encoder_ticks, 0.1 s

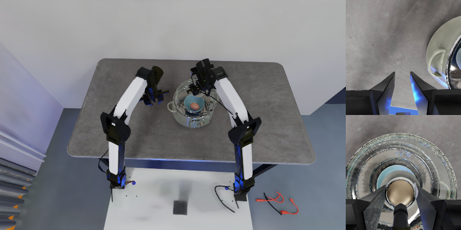R joints 28 122 134 -75 0 -1, 446 -79 217, 37 19 -91, 46 -89 1, 45. L joints -23 116 121 -87 1 -41, 376 144 181, 9 -6 -99, 32 -94 8, 25. Camera -164 21 987, 51 3 -86, 5 -100 -1
2367,3433,3567,1200,2052,2041,45,1789,3363,3422,1060,2059,1577,25

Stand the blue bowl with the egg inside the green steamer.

2387,3434,3548,1220,2051,2037,0,1794,3357,3414,1052,2062,1590,26
